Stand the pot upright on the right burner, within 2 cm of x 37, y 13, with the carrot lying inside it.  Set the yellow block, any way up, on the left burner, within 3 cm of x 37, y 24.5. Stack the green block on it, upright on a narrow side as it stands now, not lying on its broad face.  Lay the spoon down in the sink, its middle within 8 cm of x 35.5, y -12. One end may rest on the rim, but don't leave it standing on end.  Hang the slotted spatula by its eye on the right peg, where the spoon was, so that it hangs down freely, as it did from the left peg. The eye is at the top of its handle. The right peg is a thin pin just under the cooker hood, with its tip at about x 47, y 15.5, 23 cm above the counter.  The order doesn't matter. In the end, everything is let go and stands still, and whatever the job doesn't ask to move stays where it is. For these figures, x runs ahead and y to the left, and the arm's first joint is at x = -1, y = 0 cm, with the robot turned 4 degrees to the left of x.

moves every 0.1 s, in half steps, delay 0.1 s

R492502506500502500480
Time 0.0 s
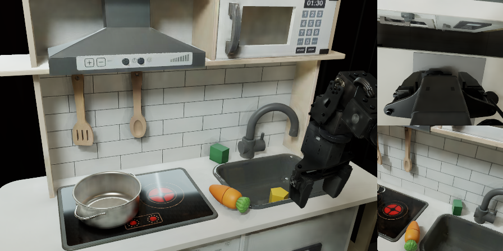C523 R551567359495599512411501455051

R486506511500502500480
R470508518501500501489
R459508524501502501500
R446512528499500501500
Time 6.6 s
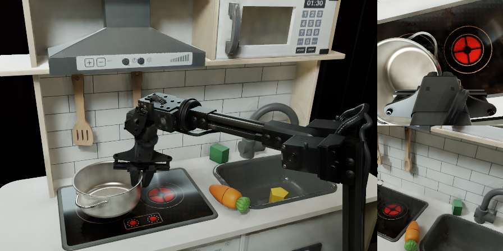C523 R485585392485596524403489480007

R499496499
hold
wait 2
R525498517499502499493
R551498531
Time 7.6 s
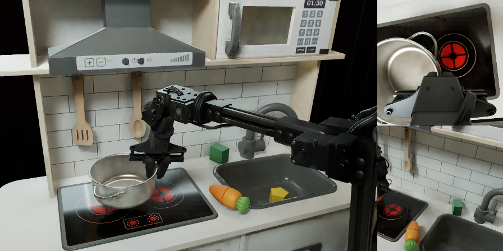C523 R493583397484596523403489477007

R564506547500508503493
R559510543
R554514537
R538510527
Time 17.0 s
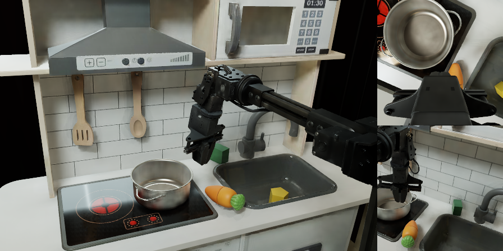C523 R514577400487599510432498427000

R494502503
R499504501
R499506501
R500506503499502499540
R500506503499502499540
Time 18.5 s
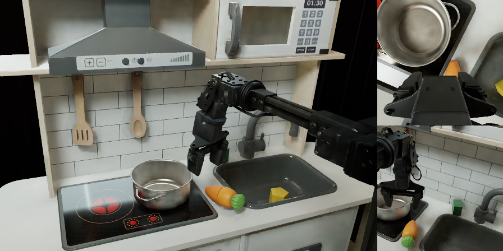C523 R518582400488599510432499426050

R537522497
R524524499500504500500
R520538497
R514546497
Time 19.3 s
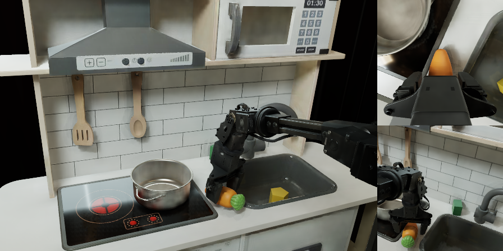C523 R525595400489599511431500428050

R501510499499500501460
R500504500500500500464
R500504500500500500464
R500504500499500501464
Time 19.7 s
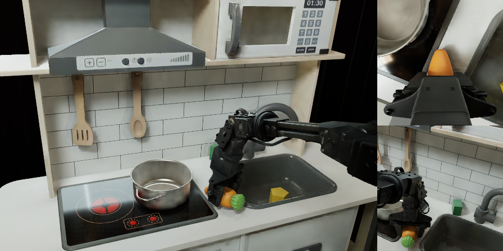C523 R525597400489599510431500428037

R500480500501502501490
R501458501504504501490
R503440500
R501430501
R503438500
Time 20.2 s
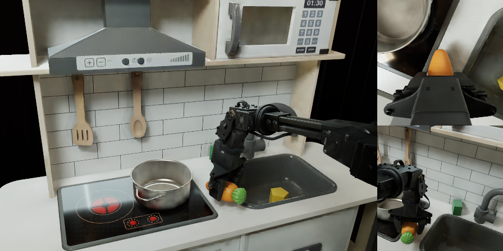C523 R525592399490599508431499428037

R503450500
R501468499
R500482500
R503490500
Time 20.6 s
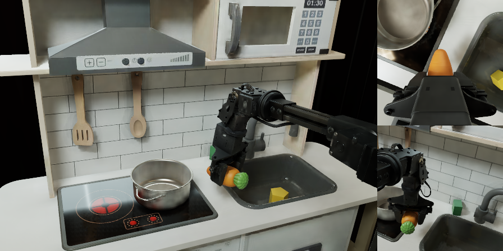C523 R525585399489599509431499428037

R503490500
R501490499
R501490499
R500492500
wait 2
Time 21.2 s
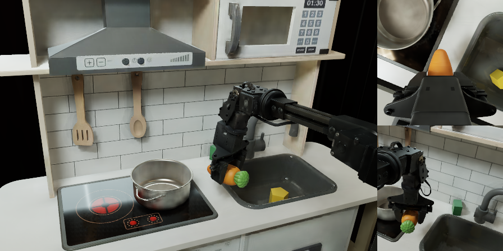C523 R525584399489599510431500428037

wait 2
R480494503499498499490
R459490501496496499490
R441486506
R431488504
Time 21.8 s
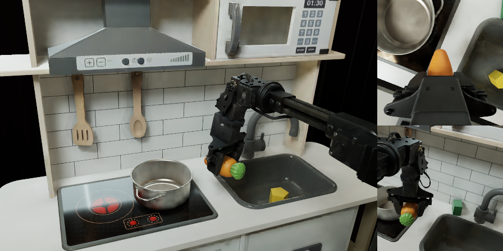C523 R520579400488599511429499430037

R426490506
R426496506
R425514507
R424530508500496497490
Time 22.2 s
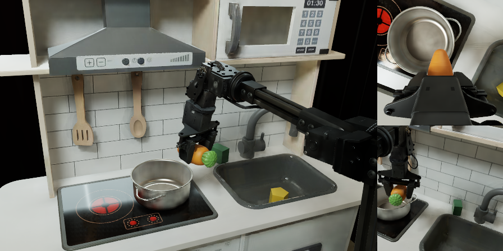C523 R508575402487599511429498429037

R435534506
R453550504
R465558504
R475556503497498494490
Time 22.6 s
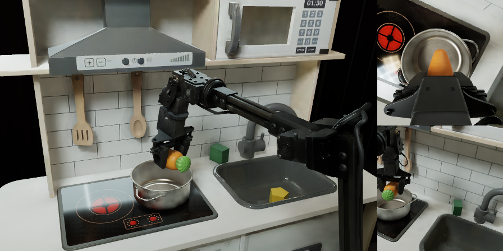C523 R498580404486598511430498429037

R484544499496498496490
R490538501
R496536504
R499536504499498496490
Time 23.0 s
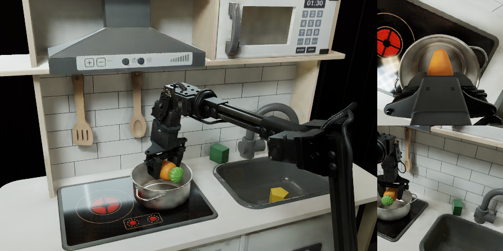C523 R495587404487599510430498429037

R501530504
R500526503
R499526501
R499526501
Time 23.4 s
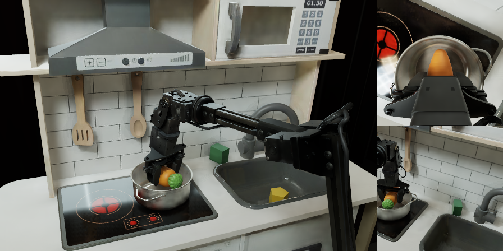C523 R495590405488599510430498429037

R499528501
R497526500
R497520500500496497514
R497514500500496497514
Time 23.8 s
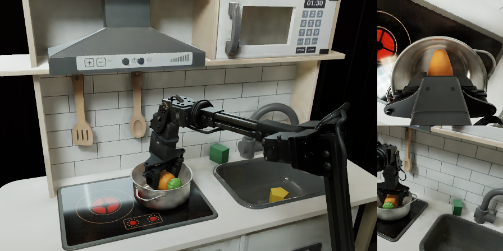C523 R495593405488599510430498429038

R500512500500496497512
R500514500
R500514500
R499512499
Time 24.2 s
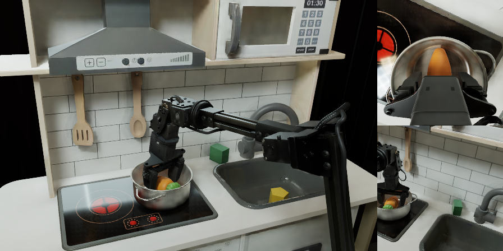C523 R495593405488599510430499429050

R499512499
R500506500
hold
hold
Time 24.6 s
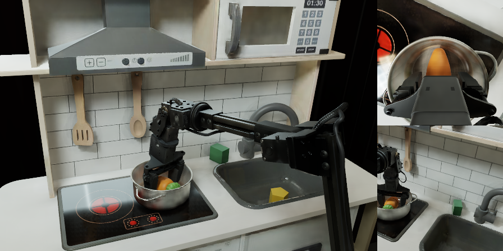C523 R495594405489599510430499428050

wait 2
R499470499500500503500
R499438499501500504500
R517426500501508504500
R533426504501514504500
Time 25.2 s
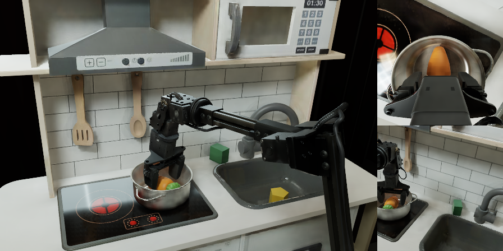C523 R496590405490599509431499428050

R554446509501522504500
R569470516501530504500
R568480514501528501500
R568488514501526501500
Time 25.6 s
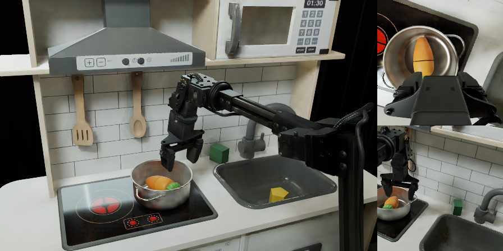C523 R505582407490599511422499437050

R574492514501526501500
R575490518503528503500
R575496518501528501500
R576500517503530500500
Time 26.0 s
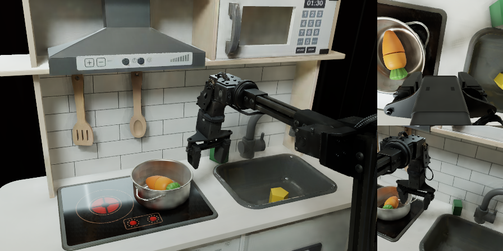C523 R518583410492599511413498450050

R575502516504530501500
R574506514503528503500
R575508516501528501500
R572510516501528501500
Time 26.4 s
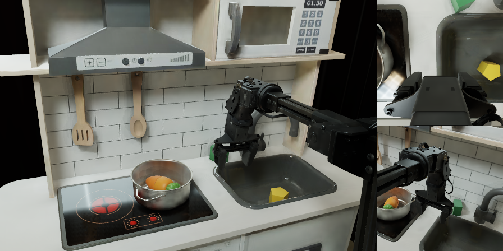C523 R534586413495599513405499468050

R568518514501528501500
R569524513500528500500
R566530513499528501500
R544516510500520500500
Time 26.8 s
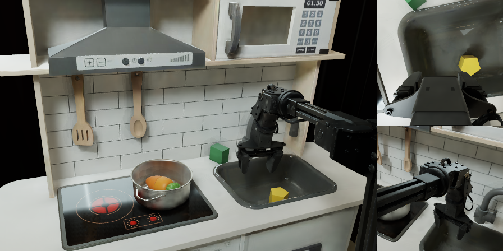C523 R545590416496599515402499482050

R538518507499520501500
R538522507500522500500
R540524506499522501500
R533520504499518501500
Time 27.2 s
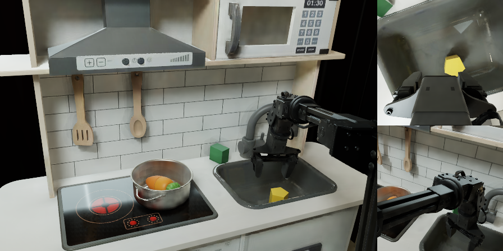C523 R553593418498599515400499495050

R523520503499514501500
R514518503500510500500
R510516501500508500500
R508514500499508501500
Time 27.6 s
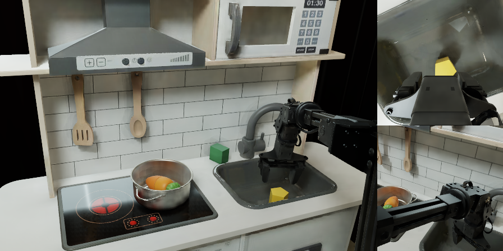C523 R556597419499599515400499502050

R510512501500508500500
R508514503500508500500
R508514500499508501500
R508510500
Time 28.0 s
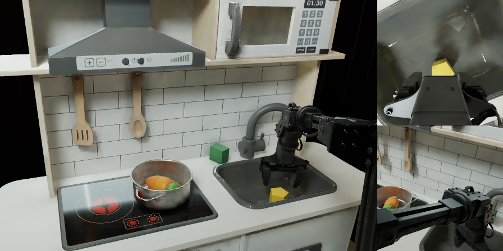C523 R558600419500599515400499506050

R506504500
hold
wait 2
R500514500
R500530500
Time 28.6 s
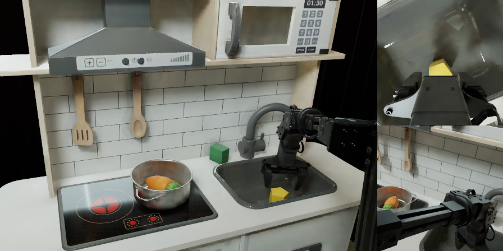C523 R559602419500599516400499507050

R501536499
R501534499
R500534500
R499534499
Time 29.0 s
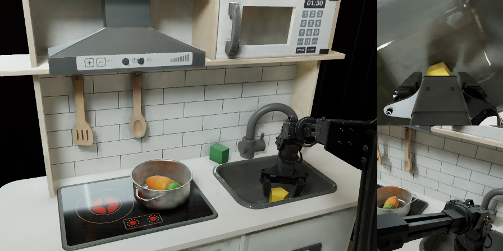C523 R559608420500599516400499507050

R499520499499502499460
R499506499499502499460
R500500500500500500463
R500500500500500500463
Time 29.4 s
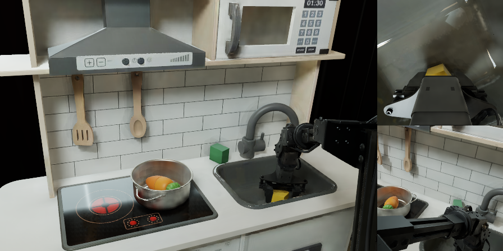C523 R559611420500599515400499508038

R497500500500500500463
R499474501501498501490
R496448504504498501490
R492432500501498501490
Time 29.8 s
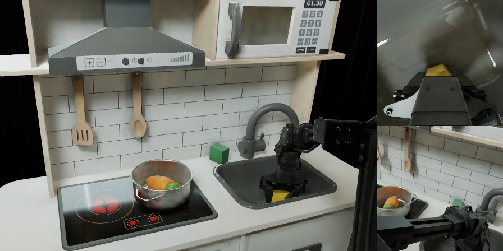C523 R559611419500599513400499508038

R489420503504496501490
R493430501507498501490
R497442500506498500490
R496464499
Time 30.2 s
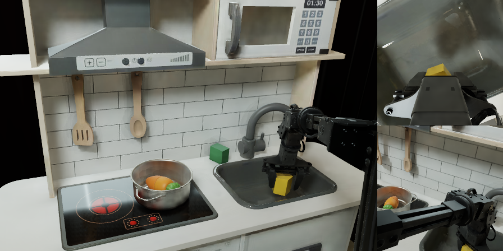C523 R559599419500599513400499509038

R496480501
R494488500
R494488500
R497488500
R494488500
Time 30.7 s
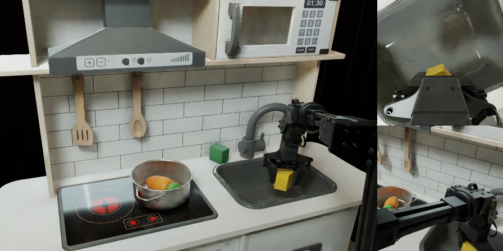C523 R559597419500599514400499509038

R497490500
R497494500
hold
hold
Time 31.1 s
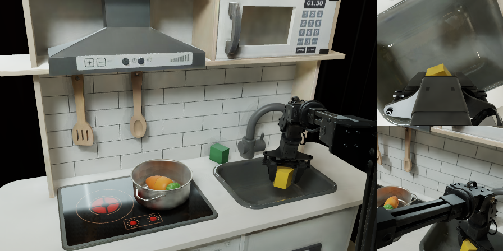C523 R559596419500599514400499508038

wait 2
R492482483499494501490
R482468467497486500490
R463464460500478500490
R448470459501474501490
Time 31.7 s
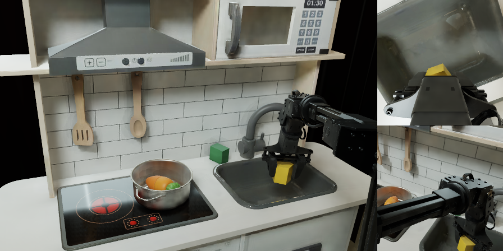C523 R557591416500599515400500501038

R456482467500480503490
R453484467499482501490
R446484460499482501490
R439482459499482501490
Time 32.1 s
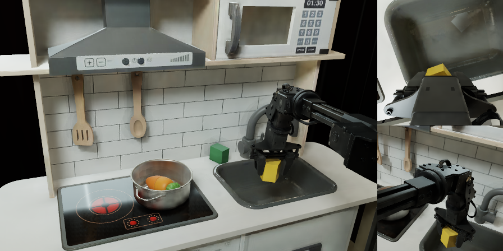C523 R548586409497599515401500486038

R439484459500480500490
R436484459500478500490
R446488463499482499490
R446486466500482500490
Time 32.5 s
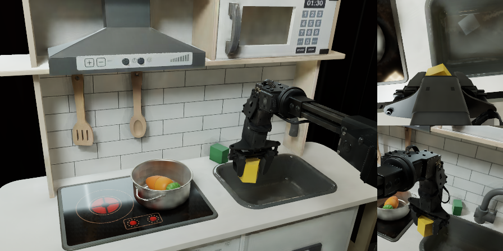C523 R536582401495599514404499471038

R441484466501480501490
R446486472501482501490
R443492469500482500490
R436498467499482499490
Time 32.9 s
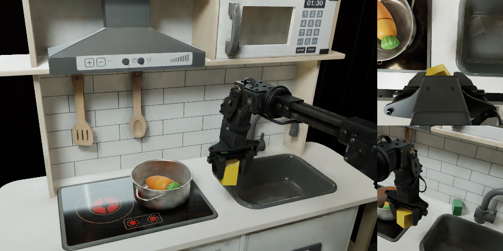C523 R525580395493599513409499459038

R443498472499482499490
R442500476497482497490
R436500479497482497490
R435504480499480499490
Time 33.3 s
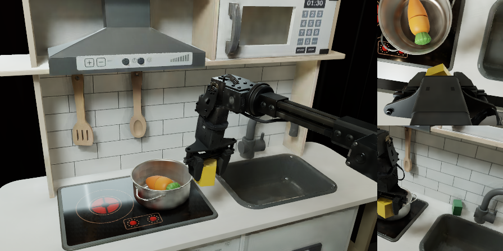C523 R512577389490599513416498446038

R434506484497478497490
R428506487497476497490
R432510491497478497490
R434514496497478497490
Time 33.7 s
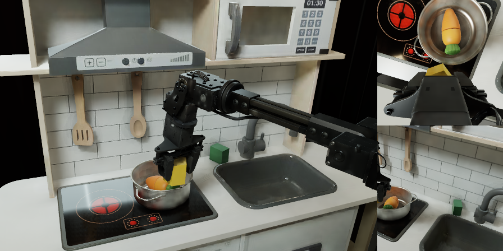C523 R499576387488599511425498434038

R428514501497478497490
R431514504496480496490
R434518507496480496490
R438522508497480497490
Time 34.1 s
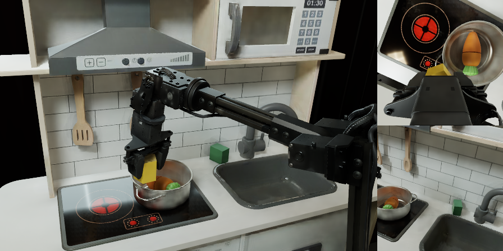C523 R488575388487599511434499424038

R441524508497480497490
R443530508494480497490
R443536508494480497490
R455554520497484497490
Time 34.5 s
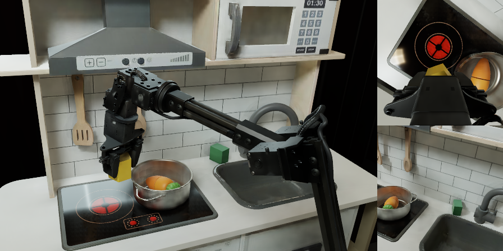C523 R475578391486599509448500415038

R466564523499488499490
R476556521497494500490
R486548514496496499490
R494542511496496499490
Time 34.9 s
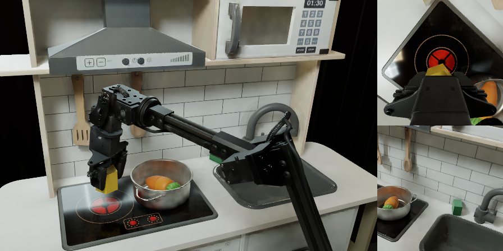C523 R470586393486599507454500411038

R497540508496496499490
R497536508
R499534507497498497490
R500528506
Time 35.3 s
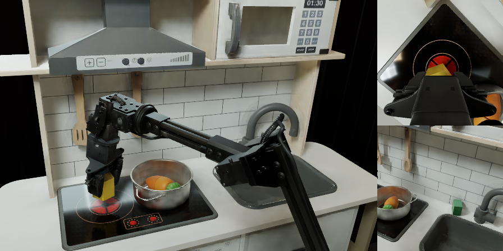C523 R469590394485599507458500409038

R500526506
R500528508
R500530508
R501526510
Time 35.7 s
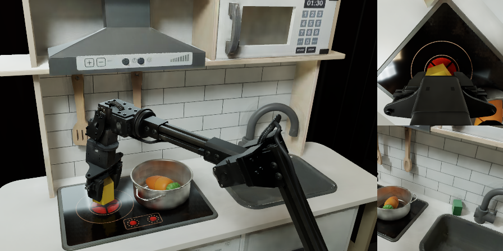C523 R468593395486599507459500409038

R501522504497502500514
R503516506497502500513
R501514504497502500511
R501512504
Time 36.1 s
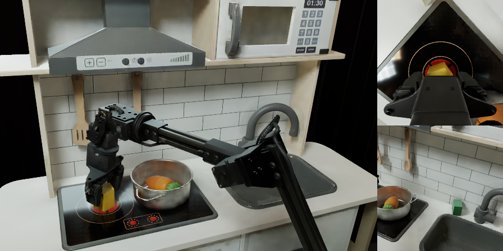C523 R468594395486599506459500409049

R501512504
R501512504
R503512503
R501508501
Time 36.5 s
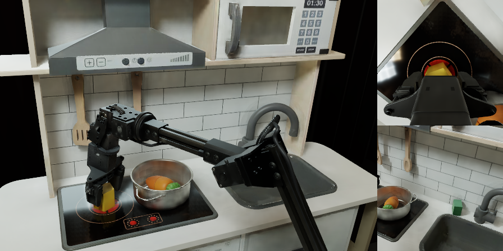C523 R469595396485599506458499409050

R500504500
hold
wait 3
R497468497501500501500
R497436492504500501500
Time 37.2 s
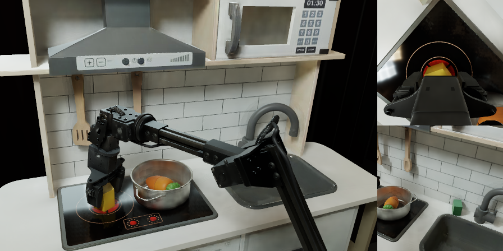C523 R469595396486599505458499409050

R517410489506504503500
R535398487506508506500
R550416493507512507494
R558440496508514508494
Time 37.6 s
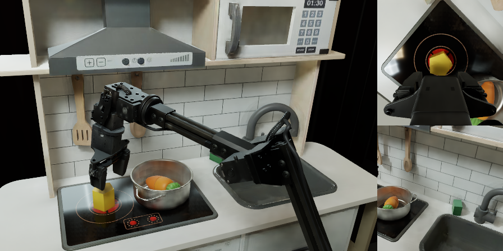C523 R472582393485599506456499410049

R566460502507512507500
R569464504508508508500
R574468509508510508500
R578474513508512508500
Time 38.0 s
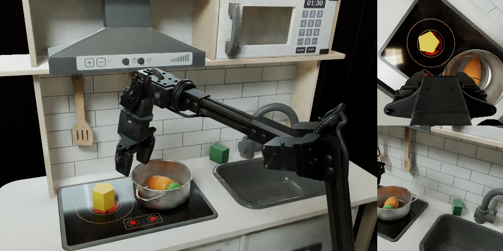C523 R484577393482598510449500414044

R578486518508512508500
R578492518507512507500
R549492510506508506500
R548500511506508506500
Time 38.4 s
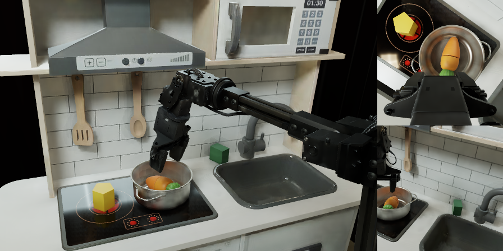C523 R500576397479596516442501418044

R559512517507510507500
R554508517504510504500
R551506526506510506500
R551512537507510507500
